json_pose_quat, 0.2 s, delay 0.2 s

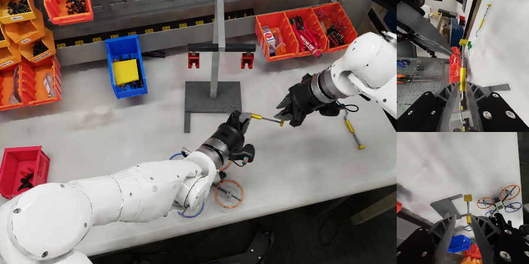R 481 -214 197, 26 37 -89, -83 55 -2, 27. L 498 -144 163, 62 -73 -29, -27 15 -95, 11. Camera 85 87 916, 46 -10 -88, -22 -98 0
{"right": {"position": [0.481, -0.214, 0.197], "rotation": [0.208, -0.461, 0.857, 0.103], "gripper": 0.027}, "left": {"position": [0.498, -0.144, 0.163], "rotation": [0.173, -0.316, 0.737, -0.572], "gripper": 0.011}}

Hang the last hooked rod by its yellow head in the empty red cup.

{"right": {"position": [0.471, -0.267, 0.174], "rotation": [0.223, -0.384, 0.892, 0.088], "gripper": 0.028}, "left": {"position": [0.495, -0.140, 0.174], "rotation": [0.142, -0.348, 0.698, -0.610], "gripper": 0.000}}
